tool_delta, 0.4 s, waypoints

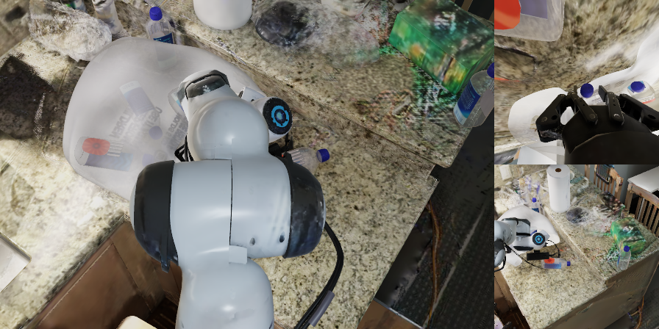R -85 1023 705, -42 81 41, -83 -16 -53, 55. Camera 1061, 0 85 53, 100 0 0

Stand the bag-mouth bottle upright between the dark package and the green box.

R498499502500500499452
